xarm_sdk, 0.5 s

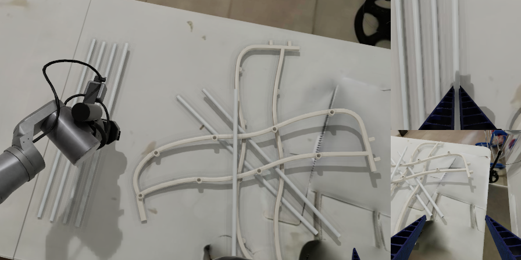R 246 -318 152, 80 21 -56, 25 -97 -1, 103. L 414 339 23, 35 -1 -94, 0 -100 1, 9. Camera 134 47 1162, 27 6 -96, 21 -98 0
right.set_servo_cartesian([246.3, -318.2, 152.2, -179.0, -55.8, 13.7])
right.set_gripper_position(850)
left.set_servo_cartesian([414.2, 338.9, 23.0, 179.7, -20.2, -0.1])
left.set_gripper_position(76)

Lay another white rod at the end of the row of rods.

left.set_servo_cartesian([413.1, 339.5, 13.5, 180.2, -20.0, -0.4])
left.set_gripper_position(208)
